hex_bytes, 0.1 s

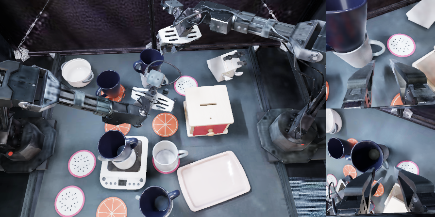R 5 653 556, -41 90 16, 84 31 44, 38. L -20 769 470, 30 54 79, 93 2 -37, 29. Camera 839, -1 89 45, 100 2 0

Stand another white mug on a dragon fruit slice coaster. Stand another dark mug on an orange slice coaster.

8028048048008008006107FC7FE8078008008008BE
